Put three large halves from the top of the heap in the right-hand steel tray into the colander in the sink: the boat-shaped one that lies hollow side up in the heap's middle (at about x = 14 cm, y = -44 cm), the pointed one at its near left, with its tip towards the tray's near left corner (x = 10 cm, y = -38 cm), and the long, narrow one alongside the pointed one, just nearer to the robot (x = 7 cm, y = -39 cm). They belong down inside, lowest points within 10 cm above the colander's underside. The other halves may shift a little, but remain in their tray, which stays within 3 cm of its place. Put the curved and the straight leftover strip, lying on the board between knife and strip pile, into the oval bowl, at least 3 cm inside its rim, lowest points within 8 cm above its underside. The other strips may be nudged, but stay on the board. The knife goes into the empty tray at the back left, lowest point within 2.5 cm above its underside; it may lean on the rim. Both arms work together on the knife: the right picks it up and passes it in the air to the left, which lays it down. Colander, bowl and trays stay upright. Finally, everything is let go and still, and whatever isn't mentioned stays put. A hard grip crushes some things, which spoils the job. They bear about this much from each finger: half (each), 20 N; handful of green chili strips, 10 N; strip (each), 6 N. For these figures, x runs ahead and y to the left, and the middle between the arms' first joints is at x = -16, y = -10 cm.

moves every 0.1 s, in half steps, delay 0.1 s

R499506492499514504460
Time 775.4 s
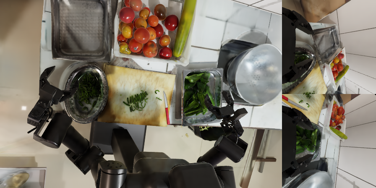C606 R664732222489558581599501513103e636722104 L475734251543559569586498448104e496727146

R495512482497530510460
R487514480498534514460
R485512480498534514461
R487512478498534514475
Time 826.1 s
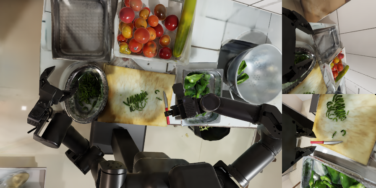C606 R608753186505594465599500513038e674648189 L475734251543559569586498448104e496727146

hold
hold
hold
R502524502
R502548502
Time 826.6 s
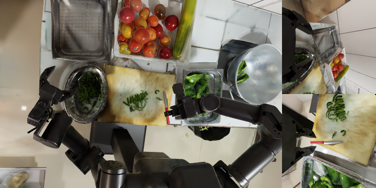C606 R608754186504594466599500513038e674649189 L475734251543559569586498448104e496727146

R502548498
R501538496496502501500
R500526498
R502520498
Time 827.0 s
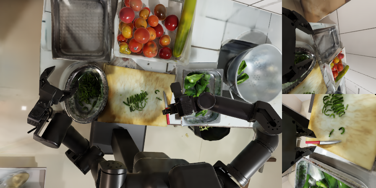C606 R608762186504594465599500511038e673654190 L475734251543559569586498448104e496727146

R500512498500498498462e503524495
R500508498500498498462e505522495
R495502497498500502472
R498500500500502502486
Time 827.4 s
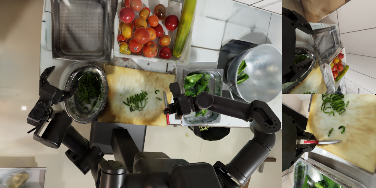C606 R608763186505593465599500512015e673657190 L475734251543559569586498448104e496727146

R500500500500502500486
R498500500500500500486
R498456500
R498410500
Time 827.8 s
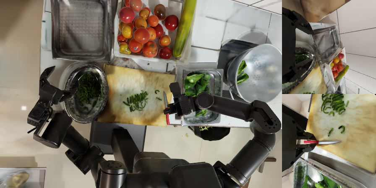C606 R608762186505593464599500512015e673656189 L475734251543559569586498448104e496727146

R499432506
R501476508
hold
hold
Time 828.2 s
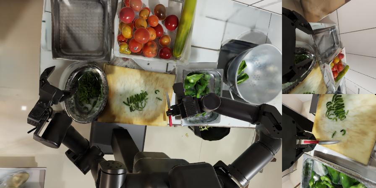C606 R608752186504593465599500512015e675651188 L475734251543559569586498448104e495726146

hold
L503492506502502500500e496498501
L515472518507506503500e483496507
L531446536513512506500e465490511
L554420549519520507500e448484518
L574406552520526509500e433478524
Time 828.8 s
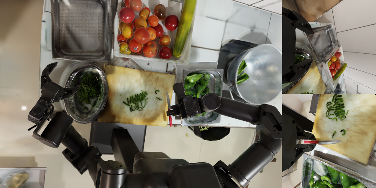C606 R608752186504593465599500512015e676651188 L480727256546555570582503443104e491725147

L599404544520532509500e423468529
L623408529516538510500e415460530
L638428506510542513500e412450533
L647452483504544514500e412442535
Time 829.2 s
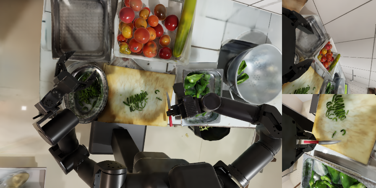C606 R608752186504593465599500512015e676651188 L502708263560549564567514427104e476719153

L645482457496544515500e418436534
L634510434488542518500e422430534
L617534414483538521500e428426533
L593552400479536523500e438426529
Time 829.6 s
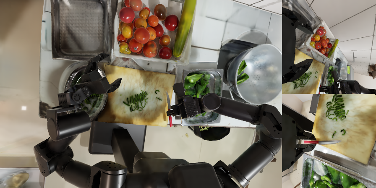C606 R608752186504593465599500512015e676651188 L531706253571557542541514410104e461706159

L566562395479532523500e447428524
L540564401479524523500e456434520
L521560410479518521500e466444517
L510544430484514518500e478458513
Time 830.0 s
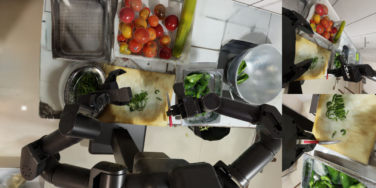C606 R608752186504593465599500512015e676651188 L544719231567573515520502402104e451693164

L500526460492508511500e487474508
L500510484499504504500e494488499
L499504496
hold
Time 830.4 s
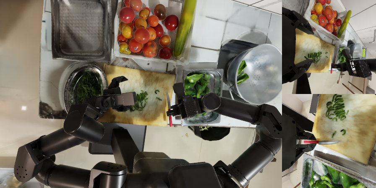C606 R608752186504593465599500512015e676651188 L544723226564576510516500401104e448689165

hold
hold
R480488515500516500490
R462478530502532500490
R453472541504538499490
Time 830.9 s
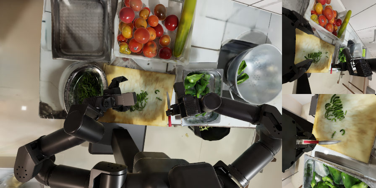C606 R606750190502594466600498501015e676655186 L544723226564576510516500401104e448689165

R446472530500540502490
R442474529499540504490
R442472533501538504490
R444472534503538504490e484534504
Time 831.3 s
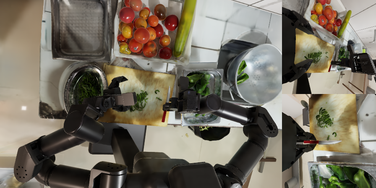C606 R596745197493594467596498473015e678671182 L544723226564576510516500401104e448689165

R448470534502538502490
R449470536502538500490
R447470536502536500490
R449470536504536499490
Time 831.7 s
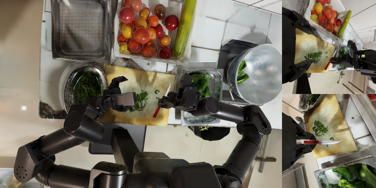C606 R588740203486595471587497450015e674675184 L544723226564576510516500401104e448689165

R449470536504536499490
R449468538504536499490
R449468540504538501490
R449468538504538501490e451516527
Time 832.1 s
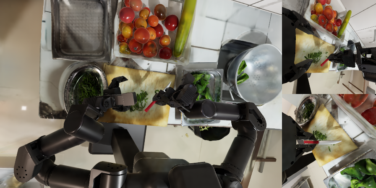C606 R578733212479595478567498426015e666676190 L544723226564576510516500401104e448689165

R451468537502536500490e443516528
R446468534500536502490
R449470538502538500490
R453470537504534499490
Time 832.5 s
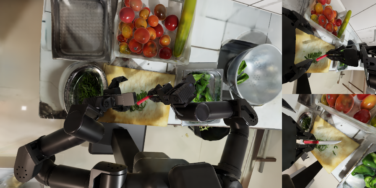C606 R570728218475596484548498412015e657677195 L544723226564576510516500401104e448689165

R460474532504528499490
R470480527502524500490
R480488517502514500490
R484490514502510500490
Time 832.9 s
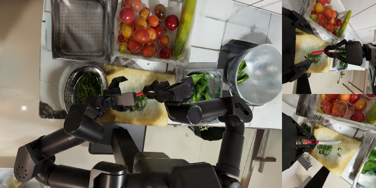C606 R563724223474596490530499405015e647674200 L544723226564576510516500401104e448689165

R484490514502512500490
R484490514502512500490
R486492512502510500490
R490494512502508500490
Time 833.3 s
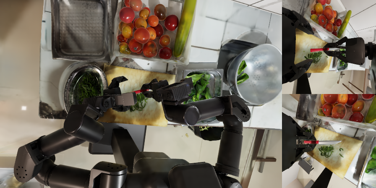C606 R560722226473596493523499403015e643673202 L544723226564576510516500401104e448689165

R491494509502508500490
R491494509502508500490
R489494510500508500490
R491494509500506500490
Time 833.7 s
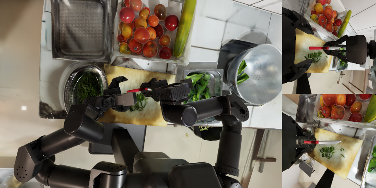C606 R559721227473596494518499402015e641672203 L544723226564576510516500401104e448689165

R495496505
R496498503
hold
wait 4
L500500500500500500460
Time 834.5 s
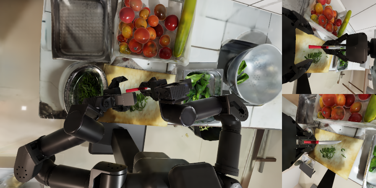C606 R558721228473596495517499401015e639672203 L544723226564576510516500401104e448688165

L502500500500502500460
L504500499500502500460
L502500498498502500460
L502500498498502498469
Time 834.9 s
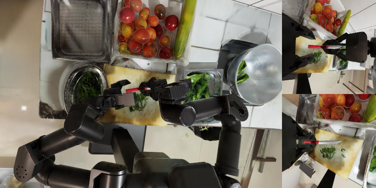C606 R558721228473596495516499401015e639672203 L545723226564576510515500401058e448688165

L502500500498502498479
L502502500498500500460
L502500498500500500460
L502498500500500500470e494488499
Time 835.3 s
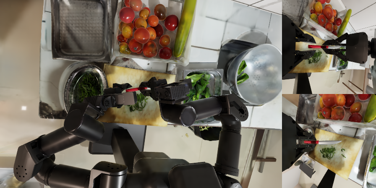C606 R558721228473596495516499401015e639672203 L545723226564577509515500401016e448688166

L502498498500500498485e494488499
L502498498500502498485
L503500495500502498485
L504500497
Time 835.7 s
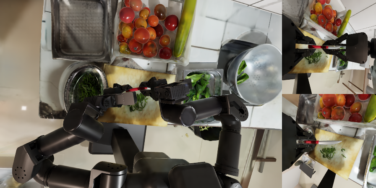C606 R558721228473596495516499401015e639672203 L544723226564576509515500401016e447687165

L502500498
L502500498
L502500498
L502498498
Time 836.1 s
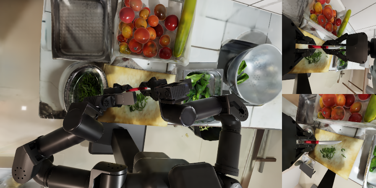C606 R558721228473596495516499401015e639672203 L545723226564576509515500401016e447687165

hold
hold
R500500500500500500540
R500500500500500500540
R500500500500500500540
